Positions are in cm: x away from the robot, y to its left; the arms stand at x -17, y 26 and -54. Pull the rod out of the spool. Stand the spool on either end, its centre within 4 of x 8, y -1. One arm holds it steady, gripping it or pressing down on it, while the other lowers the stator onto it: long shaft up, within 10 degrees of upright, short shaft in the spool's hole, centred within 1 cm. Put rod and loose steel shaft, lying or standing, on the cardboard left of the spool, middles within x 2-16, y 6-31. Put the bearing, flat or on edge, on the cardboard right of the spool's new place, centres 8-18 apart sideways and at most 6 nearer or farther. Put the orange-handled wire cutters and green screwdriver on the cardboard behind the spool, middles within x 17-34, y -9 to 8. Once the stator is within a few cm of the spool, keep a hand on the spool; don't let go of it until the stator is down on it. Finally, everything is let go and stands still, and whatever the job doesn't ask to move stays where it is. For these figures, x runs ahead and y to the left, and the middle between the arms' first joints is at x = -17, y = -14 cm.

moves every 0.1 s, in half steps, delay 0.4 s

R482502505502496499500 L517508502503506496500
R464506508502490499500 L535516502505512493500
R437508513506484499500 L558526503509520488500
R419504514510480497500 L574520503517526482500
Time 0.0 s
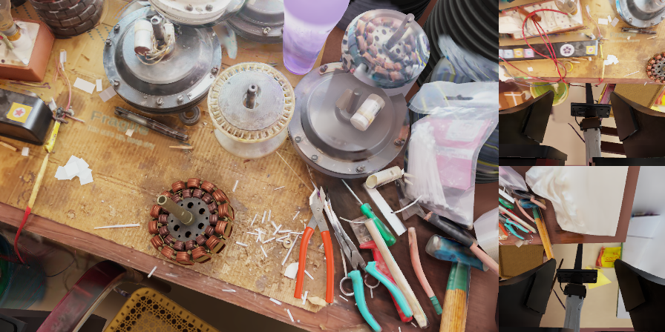C572 R613615242514590541594501465087 L405613320512590542595502469087

R421494513516484496500 L577508504523526479500
R423492514518486495500 L579502508525526475500
R424496516516486496500 L581504511525526475500
R422500519515486494500 L584508512523528474500
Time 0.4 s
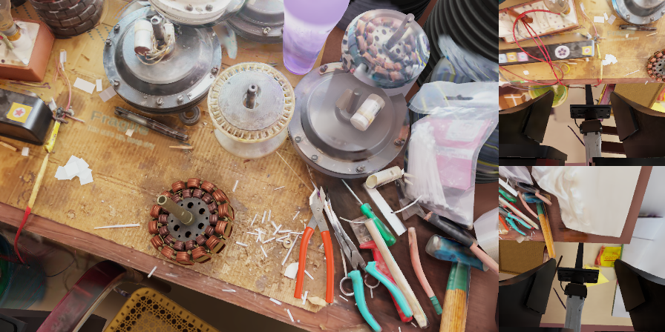C572 R606619244509591540596502473087 L409619321515591539593500464087

R449498516512494496500 L562498510520520478500
R449496516513494495500 L565494511520520478500
R443496517516492496500 L568496509522522477500
R425500517516486496500 L582502506523528474500
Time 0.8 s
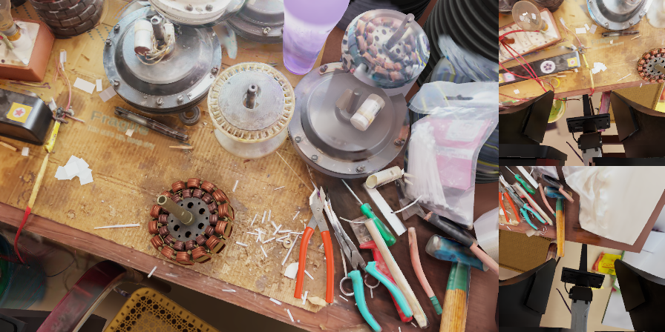C572 R592620246503589545599503487087 L419624321527586543588497452087

R449494514514492497500 L564496504517522477500
R452492517514494497500 L564492509519522476500
R444494519517492498500 L568492509523524474500
R425500520517486498500 L582502504523528474500
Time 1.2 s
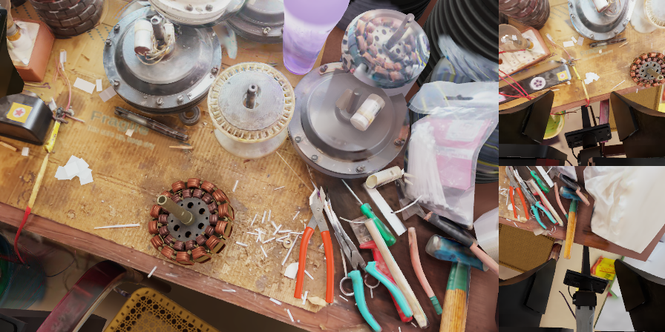C572 R581622248500588547600502496087 L428628322536582544582494444087

R447496515515492499500 L564492502520524478500
R451492519515494499500 L567486507522524477500
R444494523517494498500 L571488510523526474500
R425500525515488499500 L582498506523530474500
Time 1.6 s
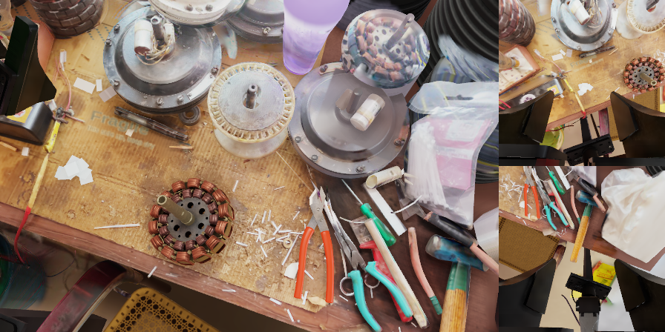C572 R572623250496587549600502504087 L435632323545578544577491437087

R443502521512492498500 L564492504518526479500
R446506527511494499500 L567490507520526478500
R441508529512492498500 L574496510522528477500
R421510531512486498500 L583512507520532478500
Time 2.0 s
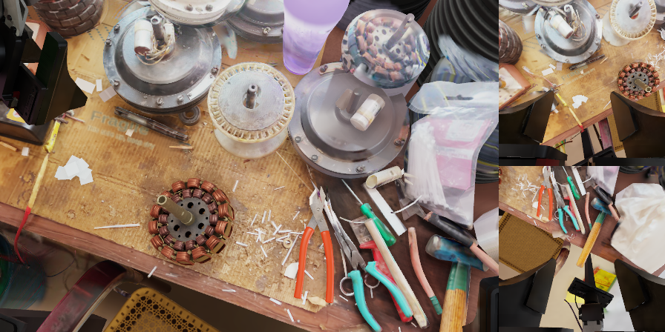C572 R559624252491584553599501516087 L445636323555571543569489429087

R442508527511490499500 L566508505516528483500
R443506529511492499500 L567506510516528480500
R436502530513490500500 L573504509520528478500
R417502531515484499500 L585512506522534477500
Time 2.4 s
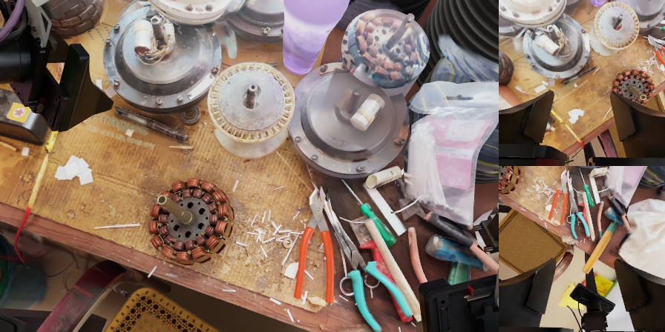C572 R549625254486582555597499525087 L453638323565564542561489421087

R437498527513490500500 L567506502517528482500
R437492531514490501500 L566502505518528479500
R432484534518488504500 L571500505520528478500
R413484537520482503500 L583508503521534475500
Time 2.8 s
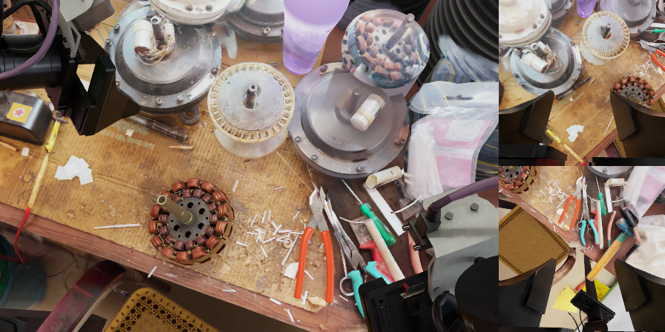C572 R538628256482582555594498534087 L462642324573558537552490415087

R433484532517488502500 L565508499517528482500
R432484534519486501500 L563504498517528482500
R428482534519484501500 L566498501520528478500
R411484537522478502500 L580506500522532477500
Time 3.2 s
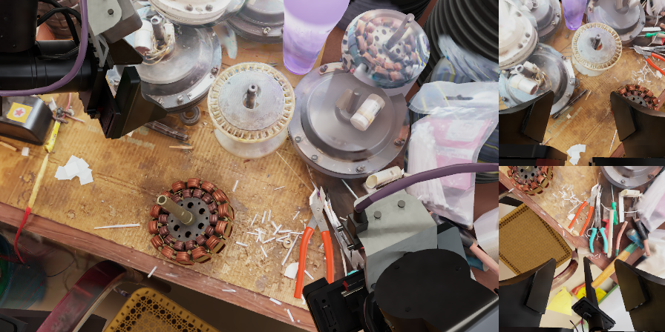C572 R528631258478581554591497542087 L471646325580551532542491410087

R430484531519484501500 L562504496517528482500
R433488532516484500500 L547498495516524483500
R426486535517484502500 L539486497516520483500
R409488538520480503500 L541488496516520483500
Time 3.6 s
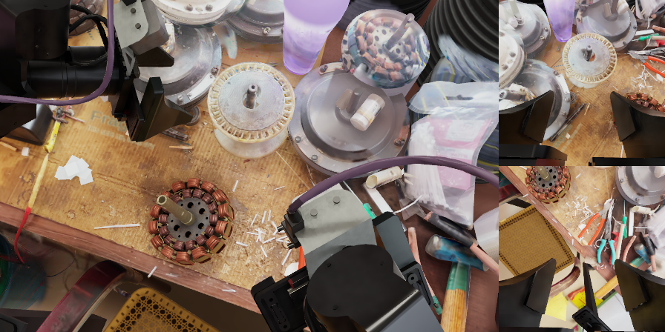C572 R517632260473579555587495550087 L479650326586544526533493406087

R404502536519478501500 L533496494512518489500
R404508538519478501500 L525494491509514491500
R406510541517478502500 L517488493508512494500
R415520545515482503500 L515486494508510494500
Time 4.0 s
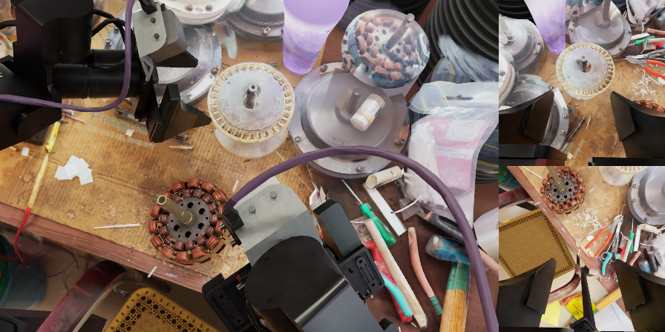C572 R507634263468578555582493557087 L485652326590538522525496403087

R421528547514484506500 L514488492506510494500
R426536544514486506500 L514488492506510494500
R441518534513488507500 L511490494504508495500
R449516532511490508500 L508492498504506495500
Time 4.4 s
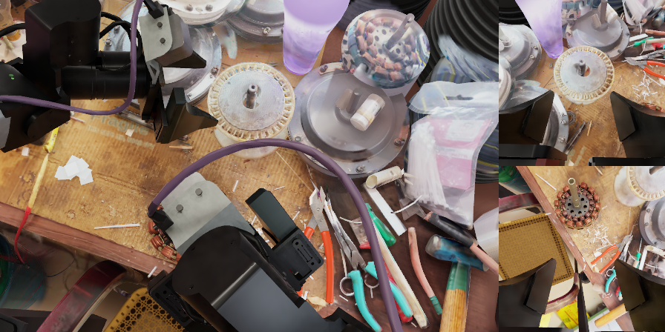C572 R494640267464576554575490565087 L487653326591536520523497403087

R455512531509494509500 L504494500
R459514533509496509500 L503496501
R462518532508496507500
R468514529508496507500
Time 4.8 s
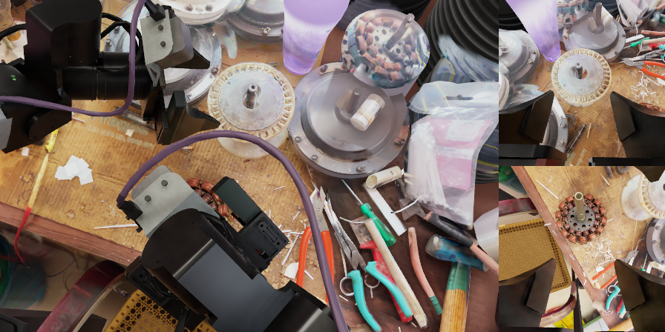C572 R488649272463576554572487568087 L488652325592534517519498402087

R473506526508496507500
R475502525506496508500
R476504522506496506500
R476510519506496506500
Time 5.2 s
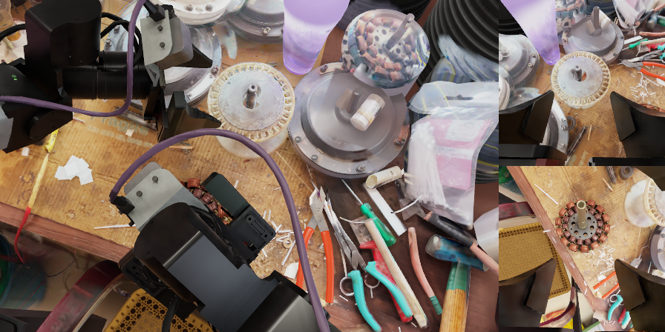C572 R485653275463575554572486568087 L489652325593533517518499402087

R476510519506496506500
R476508519506496506500
R480506518505496504500
R484506513
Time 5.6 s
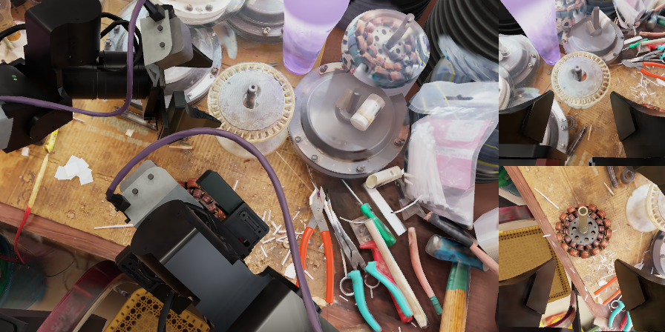C572 R483655277461574555571486569087 L489652325593533517518499402087

R486502512
R486496512505498504500
R486496512505498504500
R486496512505498504500
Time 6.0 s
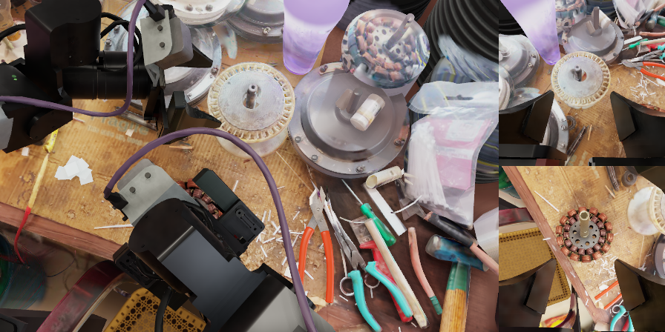C572 R482657278461574555571486569087 L489652325593533517518499402087

R488496511
R490496507
R494492506
R496492505
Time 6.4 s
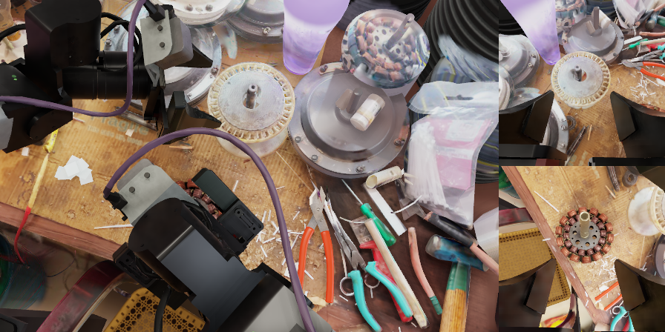C572 R481657278461573555571486569087 L489652325593533517518499402087

R497494504
hold
hold
R502502499
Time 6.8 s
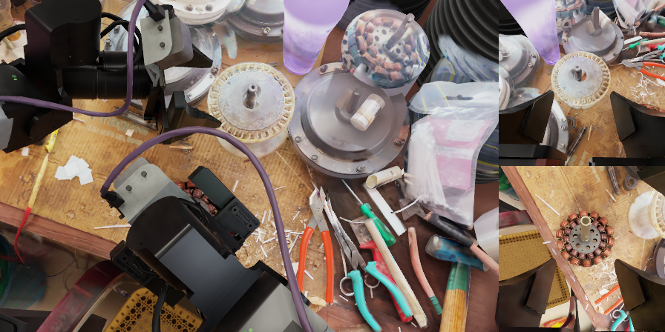C572 R480658279459572556571486569087 L489652325593533517518499402087

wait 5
R495514507498500501485 L512506505500500500488
R489526517498500501485 L524512510500500500488
R482540526496500502472 L544520519504500500471
R479546532496500502480 L560518527508498498478
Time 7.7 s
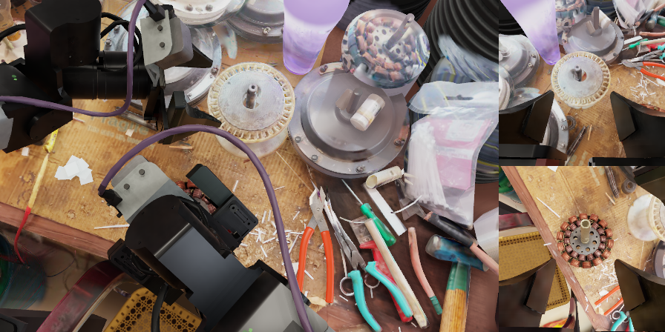C572 R480657279459572556571486569087 L489652325593533517518499402087

R476538531499500503480 L559504530511496494479
R477528528500500504491 L550496530511496494491
R478520523502500504490 L543488529510494493491
R480516522502500504495 L542484527508494494495
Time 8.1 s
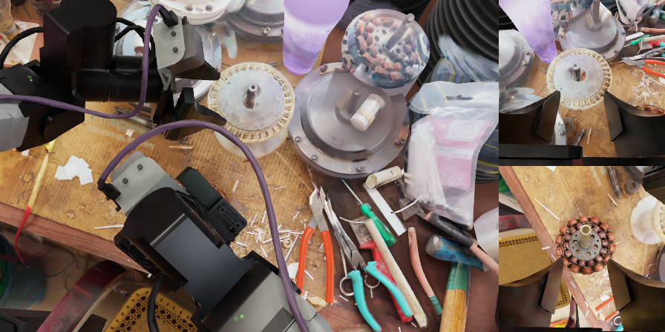C572 R478661282459573555571487569059 L492657325592535515516498401061

R483512518502500504495 L539486522506496494493
R488512516 L536490517504496495500
R494508510 L526488515504496495500
R497502506 L517488514503496496500
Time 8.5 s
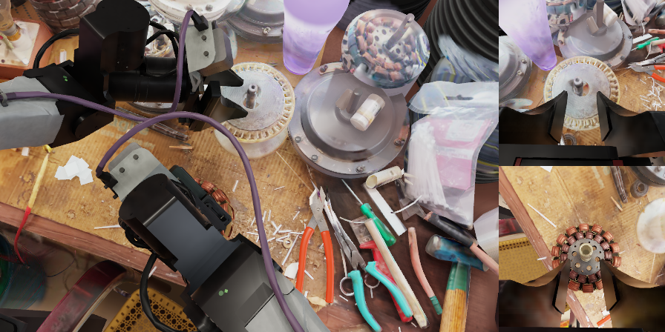C572 R475668286459573554571488569042 L499660327593535515516500401044

R496498505 L511484512503496496500
R496496505 L509484513503496496500
R496498505 L508486511503496496500
R496500502 L508486511503496496500
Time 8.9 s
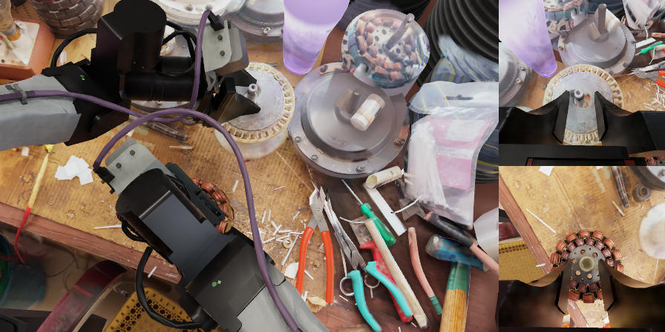C572 R474670288459573554571488569039 L503661328593534516516501401038

R498500501501500502461 L507488510503496496462
R498502501500500500461 L506492506501498497462
R500502500500500500480 L504496503502500499481
R498504496498500501486 L500498504502500499487
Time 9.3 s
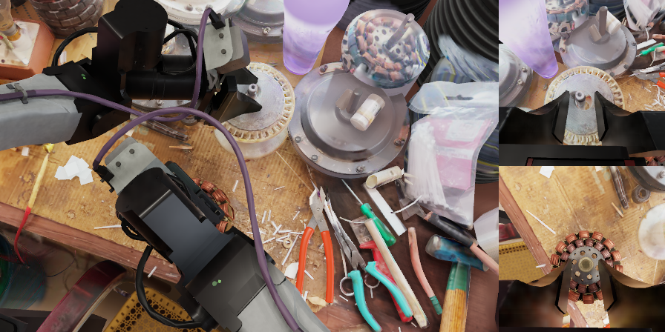C572 R473669288458573555571488569039 L503660329593534516517501401038

R498504496498500501486 L499496503502500499487
R498504496498500501486 L499496503502500499487
R498504496
R498504496
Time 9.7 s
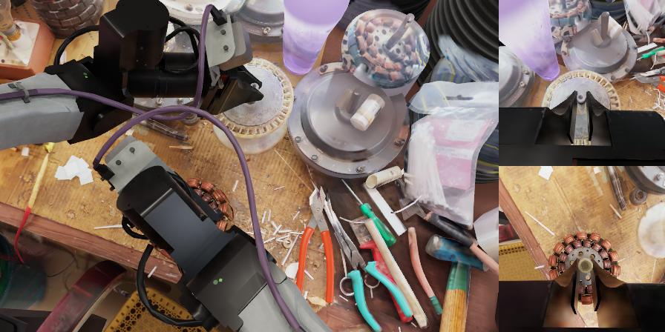C572 R473669289458572555571488569015 L504659330593533517518501402014

R498496496 L498482501
R498490496 L500468500
R499482498 L499448498
R499476498 L496432497
R499468498 L493418495
R499462498 L491404491
R500454496 L490388490
R500448496 L490386490504500495490
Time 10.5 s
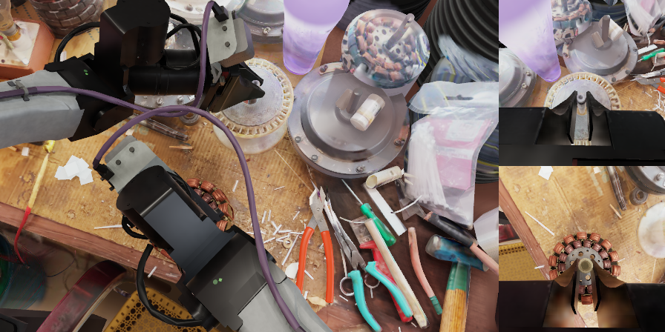C572 R473669289458572555571488569015 L505658330593533518518501402014

R501446497 L489406488
R502442499 L488422486
R502438499 L486432487
R502436499505502504490 L488432486
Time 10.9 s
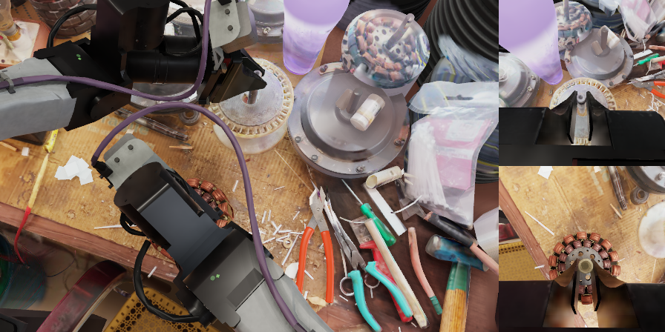C572 R473669289459573554571488570015 L505652331592534517518500402014

R501434502506502506490 L488426486
R500434504507502505490 L488428486
R498430505508502507490 L488430486504502495490
R498428505508502507490 L488432486504502495490
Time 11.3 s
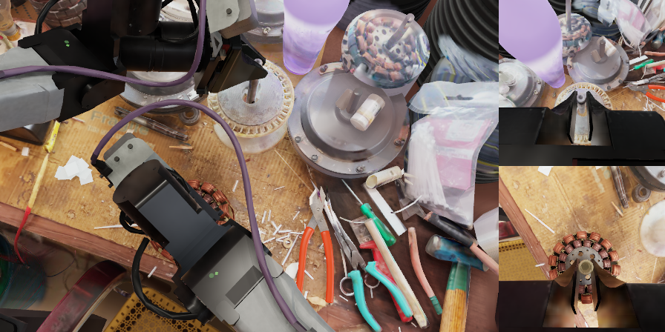C572 R474669288460575553571489570015 L505645331592534518518501402014

R498424508508502507490 L488430486504502495490
R498422508510502506490 L487428484504502495490
R496420509511502508490 L487430484506502494490
R496422509512502509490 L487434484506502494490
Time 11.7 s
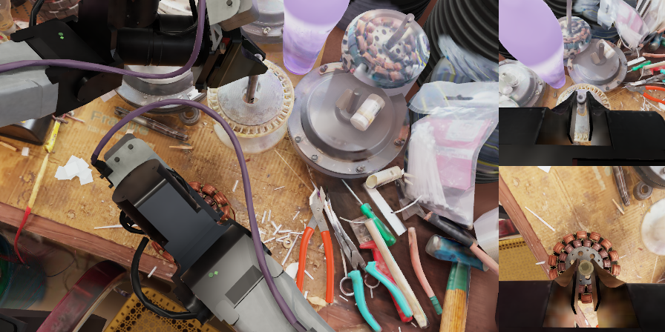C572 R474669288460576552570489570015 L505642331592535518519500402014

R496420509512502509490 L488440486506502494490
R497420511512502509490 L488444486506502494490
R497420511512502509490 L489444488506502494490
R493422513513502511490 L491444487506502494490
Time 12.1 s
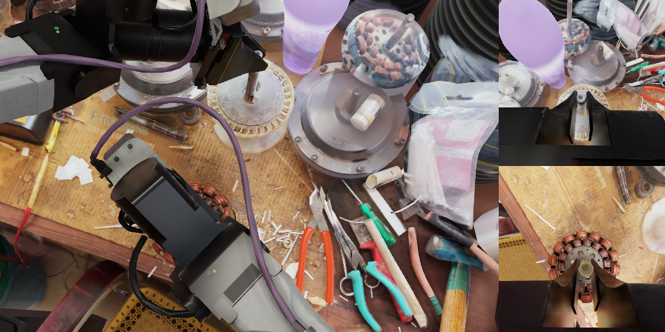C572 R474669287461577551570489570015 L505640331592535517519500402014

R488424516516502512490 L492448489506502494490
R485426519517502514490 L495460491504502495490
R485426522519502515490 L497482495
R483430523519502515490 L501504497
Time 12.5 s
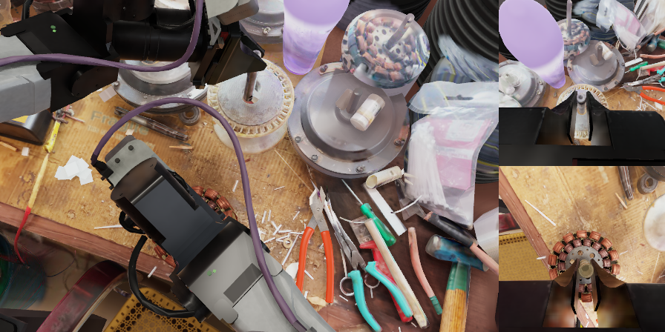C572 R475669286462579548570490571015 L505638330592535517519500402014

R486436521517502514490 L501516497
R487438518517502514490 L501514497
R489442517516502512490 L502512499
R491448514513502511490 L502510499
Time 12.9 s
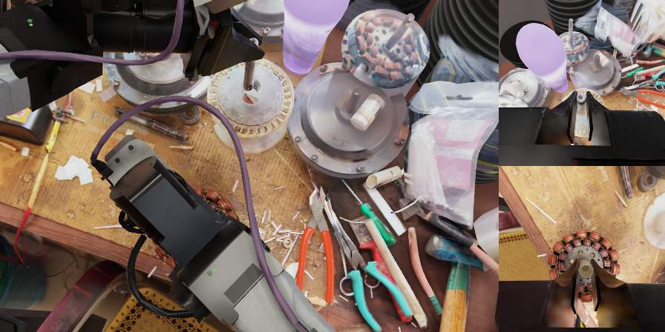C572 R475668286463579548570490571015 L504631330593531519519503402014

R494460510511500508490 L502510499
R497480506506500503490 L502510499
L502510499
R500518500 L502510499
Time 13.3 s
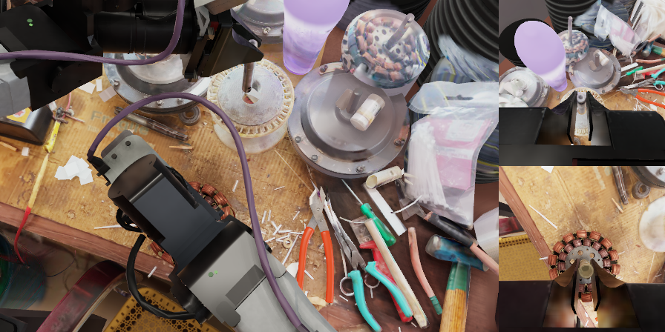C572 R474665287460576551570490570015 L504631329593532518519502402014

R501524497495500496490 L502510499
R501524497495500496490 L501510502
R501522497 L501510502
R501522497 L501510502
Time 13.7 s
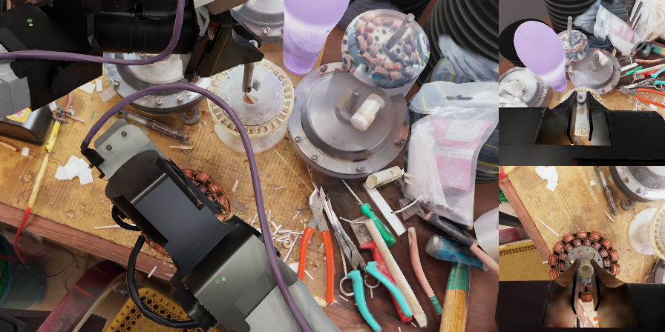C572 R473658289457572555571489569015 L504631329593532518518502402014

R501522497 L503510501
R501522497 L503508501
R501520497 L501508502
R501520497 L501506502
R501520497
R502518499
R500518500
R500516500
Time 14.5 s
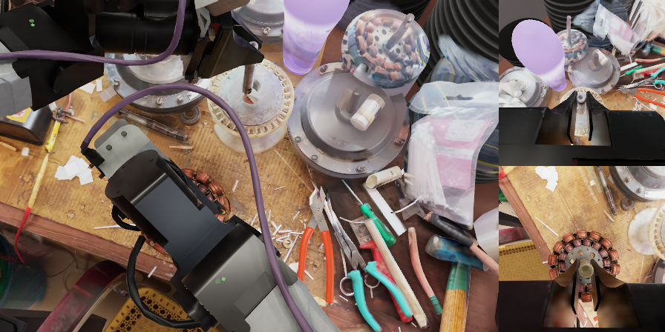C572 R473658289458572555571489569015 L504632329593532517518502402014

R500514500
R500512500
R500506500
R500502500
